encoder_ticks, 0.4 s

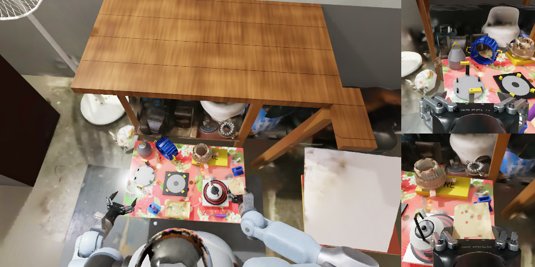R joints -41 21 -42 123 77 -6 46, 373 -228 141, 64 9 -77, 15 -99 0, 79. L joints 111 -68 -50 -115 -21 10 21, 307 326 156, 80 -21 -56, -25 -97 2, 103. Camera 75 -31 1362, 45 1 -89, 6 -100 2
1579,2283,1570,3443,2926,1980,2577,79,3314,1279,1478,735,1810,2163,2285,103

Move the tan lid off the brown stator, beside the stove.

1420,2300,1542,3356,2811,2138,2556,38,3314,1279,1478,735,1810,2163,2285,103
